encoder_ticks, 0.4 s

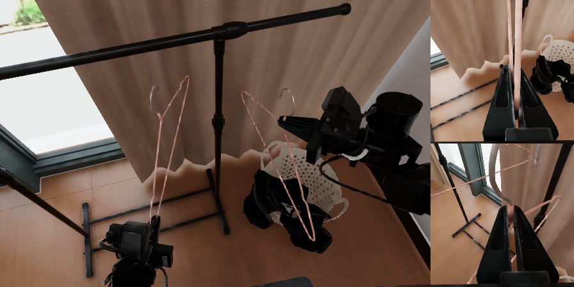R joints 4 88 -40 -32 41 -7, 358 -192 533, 66 72 -23, 73 -68 -1, 5. L joints -59 106 -12 -68 38 -14, 258 94 386, 87 -32 -38, -35 -94 1, 3. Camera 75 3 1001, 49 -10 -87, -20 -98 0
2098,3045,1588,1687,2517,1968,5,1378,3251,1912,1273,2480,1888,3

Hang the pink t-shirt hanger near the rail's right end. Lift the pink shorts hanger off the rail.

1973,3074,1546,1727,2610,1930,0,1298,3267,1875,1319,2519,1863,0
